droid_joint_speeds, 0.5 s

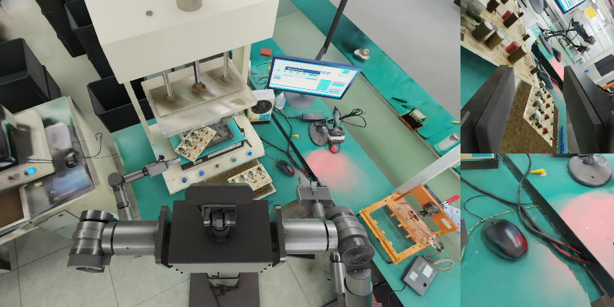R joints 60 -74 -76 -118 27 25 -7, 362 -432 149, 91 -3 -40, -3 -100 1, 80. L joints -88 -101 72 -111 -70 85 21, 459 231 184, 47 -87 -14, -47 -39 79, 25. Camera -172 -17 1401, 48 -2 -88, -1 -100 1

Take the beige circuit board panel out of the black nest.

[0.00, 0.00, 0.00, 0.00, 0.00, 0.00, 0.00, 0.00, 0.04, -0.08, 0.04, 0.30, -0.16, -0.20, -0.74, 0.71]
